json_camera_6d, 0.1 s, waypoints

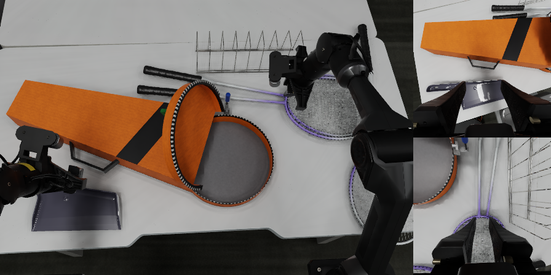R 214 -129 945, -20 25 95, 7 -96 27, 25. L -310 69 772, 7 -7 100, 98 20 -6, 72. Camera 908, 2 -40 -92
{"right": {"position": [0.214, -0.129, 0.945], "rotation": [-0.977, -0.122, -0.174, 0.072, -0.961, 0.268], "gripper": 0.025}, "left": {"position": [-0.310, 0.069, 0.772], "rotation": [0.192, -0.978, -0.079, 0.979, 0.197, -0.060], "gripper": 0.072}}

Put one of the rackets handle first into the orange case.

{"right": {"position": [0.212, -0.128, 0.947], "rotation": [-0.976, -0.138, -0.171, 0.087, -0.959, 0.271], "gripper": 0.026}, "left": {"position": [-0.310, 0.069, 0.772], "rotation": [0.191, -0.979, -0.075, 0.979, 0.196, -0.057], "gripper": 0.072}}
